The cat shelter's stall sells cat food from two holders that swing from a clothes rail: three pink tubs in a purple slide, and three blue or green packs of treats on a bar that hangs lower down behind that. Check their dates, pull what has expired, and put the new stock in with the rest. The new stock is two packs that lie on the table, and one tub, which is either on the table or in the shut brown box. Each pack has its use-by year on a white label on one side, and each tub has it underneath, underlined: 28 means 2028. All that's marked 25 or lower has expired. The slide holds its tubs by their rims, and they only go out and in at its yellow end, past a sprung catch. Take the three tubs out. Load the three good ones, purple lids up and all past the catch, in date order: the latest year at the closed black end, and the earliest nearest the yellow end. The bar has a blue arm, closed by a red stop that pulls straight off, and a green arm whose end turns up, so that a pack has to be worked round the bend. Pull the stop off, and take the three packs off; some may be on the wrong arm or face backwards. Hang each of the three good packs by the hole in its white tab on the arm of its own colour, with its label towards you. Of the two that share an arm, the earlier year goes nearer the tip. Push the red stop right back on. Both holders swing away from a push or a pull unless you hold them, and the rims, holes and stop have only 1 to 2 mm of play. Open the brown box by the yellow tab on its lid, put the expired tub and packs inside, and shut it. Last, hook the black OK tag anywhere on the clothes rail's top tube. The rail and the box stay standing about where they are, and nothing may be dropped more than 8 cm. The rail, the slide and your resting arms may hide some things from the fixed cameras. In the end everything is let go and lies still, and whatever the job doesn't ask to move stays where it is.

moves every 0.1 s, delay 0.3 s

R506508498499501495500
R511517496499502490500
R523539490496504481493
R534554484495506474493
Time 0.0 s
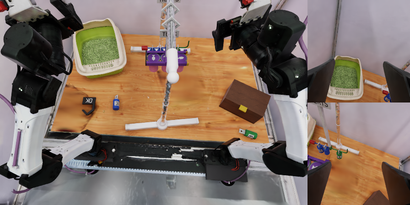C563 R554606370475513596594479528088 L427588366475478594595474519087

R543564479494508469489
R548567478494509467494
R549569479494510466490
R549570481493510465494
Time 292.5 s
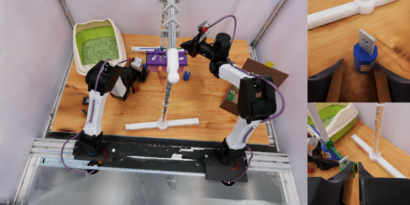C563 R530673416422505563563504577005 L484729422550513585586500449053

L501502499
hold
hold
hold
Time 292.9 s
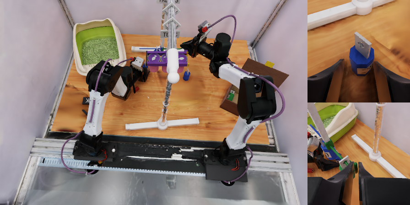C563 R530673416422505563563504577005 L485729422551514585586499448053

L500499500500499500463
L500499500500500500463
L500499500500500500473
L500499500500500500485
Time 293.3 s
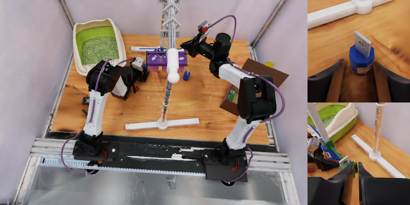C563 R530673416422505563563504577005 L485729422551514585586499448043

L500499500500500500485
L500500500500500500485
L501497496497502501490
L501494493494504502490
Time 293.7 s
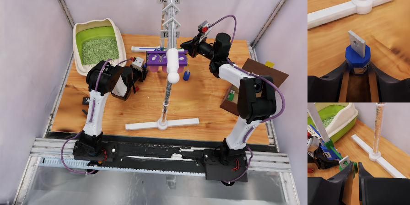C563 R530673416422505563563504577005 L485729422551514585586499448032

L496473484492508503490
L490452477492513503490
L482430472495516502490
L474421474499517501490
L471427479502513502490
L473438482503510502490
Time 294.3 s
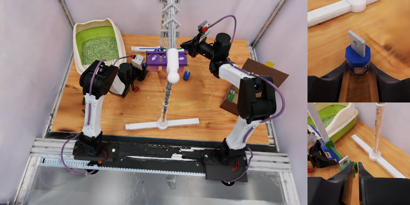C563 R530673416422505563563504577005 L484718418557520580582497442032

L485468485501508503490
L494488489499506502490
L500500494499505502490
L500500496499504502490
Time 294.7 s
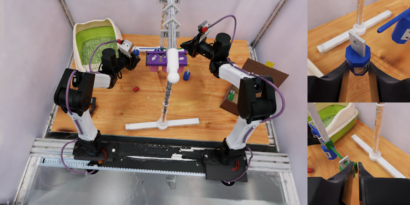C563 R530673416422505563563504577005 L475693415562514577578500437032

L499497498501503502490
L499495499502503501490
L499493501503502501490
L498491502503501500490
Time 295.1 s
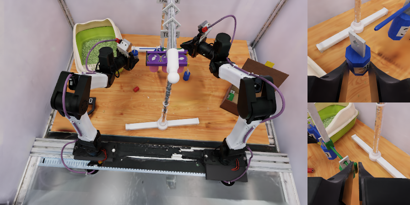C563 R530673416422505563563504577005 L475695413565518574576498435032

L499492502
L499494501
L500496500
L500496500
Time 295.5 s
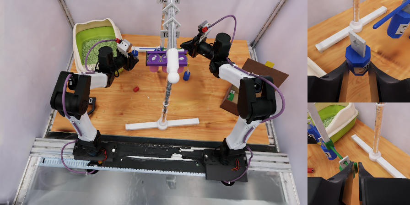C563 R530673416422505563563504577005 L475694413566517573574500433032

L500497500
hold
hold
hold
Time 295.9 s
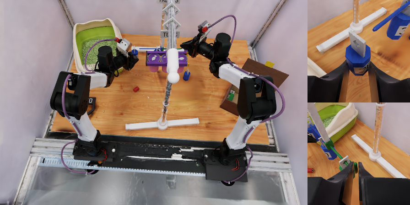C563 R530673416422505563563504577005 L475693413566517573574500433032

hold
L501501501
L502500501501499501490
L507501502
L511501503502500502490
L512501503
L514501503
L509503503
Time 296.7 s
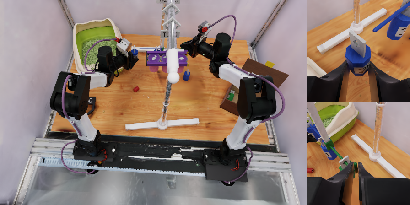C563 R530673416422505563563504577005 L475693413566516574575500433032

L505505503
L502505503
L502505503
L502505503
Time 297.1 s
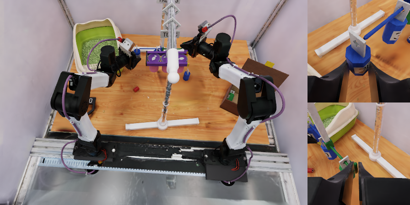C563 R530673416422505563563504577005 L478692413566516573574502433032

L502505503
L503505503
L503506502
L501504501
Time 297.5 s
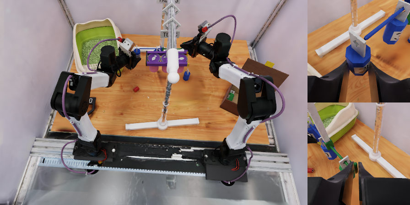C563 R530673416422505563563504577005 L478692413566516574574503433032

L500502500
hold
hold
L500500500
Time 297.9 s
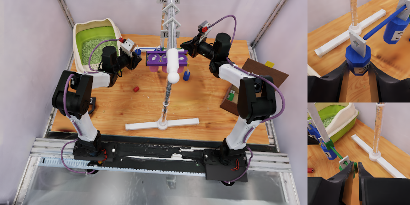C563 R530673416422505563563504577005 L478693414565516574575503433032

L501500500
L503500500
L505500500
L508501501500501500490
L509501501
L509501501
L509501500499501499490
L508502500
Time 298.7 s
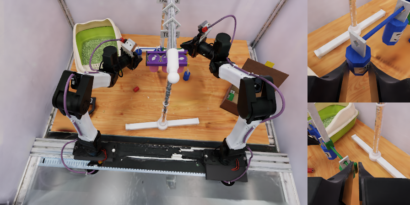C563 R530673416422505563563504577005 L480693414566516574574503433032

L506502500
L504501500
L502501500
hold
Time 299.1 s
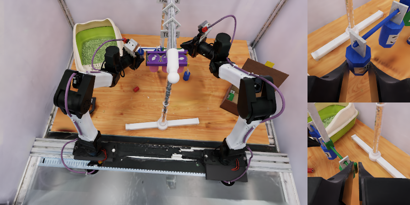C563 R530673416422505563563504577005 L483693414567516573573504432032

hold
hold
hold
hold
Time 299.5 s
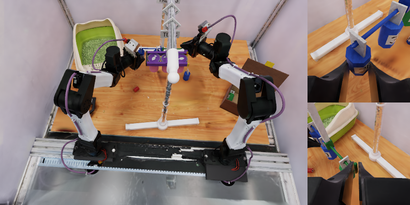C563 R530673416422505563563504577005 L483693414567516573573504432031

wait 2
L503501501
L506501502499499499490
L514501503
L521502503
L522502502
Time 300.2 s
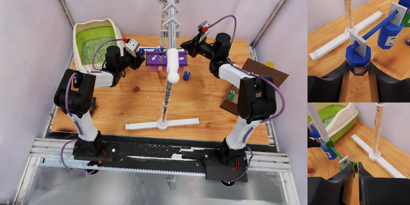C563 R530673416423505563563504577005 L484693414567516572573502432031

L520501501500500500490
L510500501
L503500501
hold
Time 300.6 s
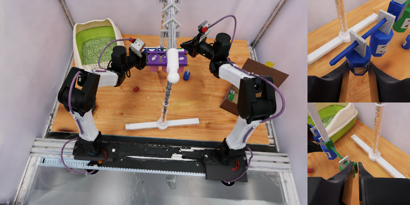C563 R530673416423505563563504577005 L491694415567516572573502432031

hold
hold
L499500500500500500514
L499500500500500500512
L499500500500500500511
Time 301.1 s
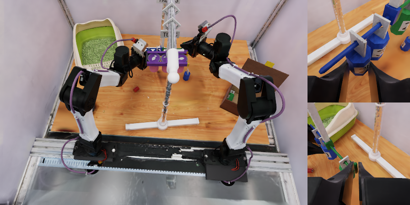C563 R530673416423505563563504577005 L492694415568516572573502431031

hold
hold
hold
L496501494
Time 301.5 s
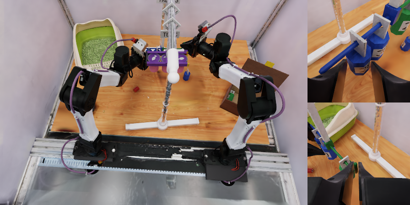C563 R530673416423505563563504577005 L492694415567516572573502431043

L493502489498501501500
L481511472493501504500
L469519457489500508500
L457536437478500517500
L453552426470501524500
L455564421464502529500
L455574418460501532500
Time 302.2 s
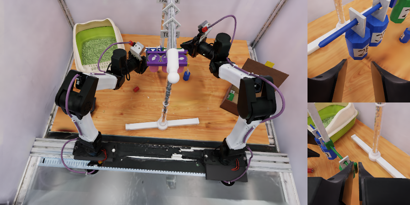C563 R530673416423505563563504577005 L485697406565524572574500433043

L464565434467501527500
L473549449475501520500
L482531465485502513500
L489519476491502508500
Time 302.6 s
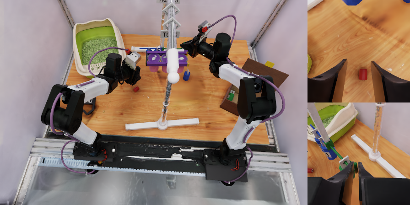C563 R530673416423505563563504577005 L474710389555557561575498434043

L493512482495502505500
L495509485496502504500
L496507486497503503500
L497507487497503503500
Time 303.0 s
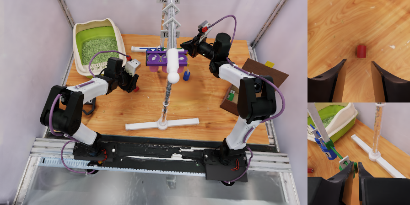C563 R530673416423505563563504577005 L470716383549568555576498435043

L498505489498503502500
L499504493
L501503496
L501501498
